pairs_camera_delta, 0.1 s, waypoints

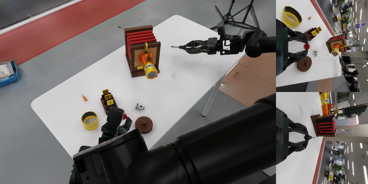R 279 -255 1125, -88 -5 48, 34 -76 55, 28. L -66 110 851, 17 -32 93, 95 30 -7, 33. Camera 789, 0 -63 -77

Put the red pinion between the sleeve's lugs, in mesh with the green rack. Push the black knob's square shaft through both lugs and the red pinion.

R: position x=+2 y=+17 z=-36 rotation rx=+0.9 ry=+1.2 rz=-0.7 grip=-28 | L: position x=-2 y=-4 z=-12 rotation rx=+1.1 ry=-1.3 rz=+5.7 grip=-33
